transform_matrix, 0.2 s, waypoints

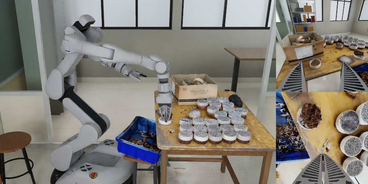R 645 -181 79, 13 -10 -99, 99 -3 13, 3. L 336 269 183, 93 2 -38, 2 -100 -1, 119. Camera 1021 -1732 843, -32 88 -34, 94 34 0
right matrix: 0.041 0.991 0.130 0.645 0.995 -0.028 -0.097 -0.181 -0.092 0.133 -0.987 0.079; gripper: 0.003
left matrix: 0.379 0.016 0.925 0.336 -0.007 -1.000 0.020 0.269 0.925 -0.014 -0.379 0.183; gripper: 0.119

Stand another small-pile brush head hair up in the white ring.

right matrix: -0.110 0.975 0.192 0.639 0.977 0.141 -0.158 -0.161 -0.181 0.170 -0.969 0.095; gripper: 0.000
